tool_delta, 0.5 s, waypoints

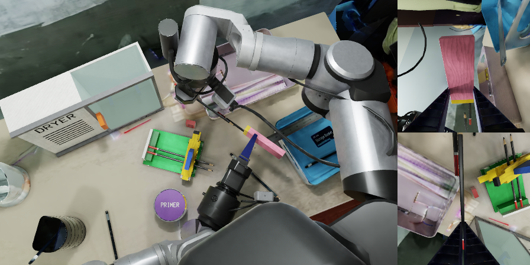R -14 824 312, 2 100 -2, -61 0 -80, 5. L 142 825 192, 53 0 85, 0 100 0, 40. Camera 982, 0 97 25, 100 0 0

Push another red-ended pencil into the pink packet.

R501490501500500500495 L500500500500500500460
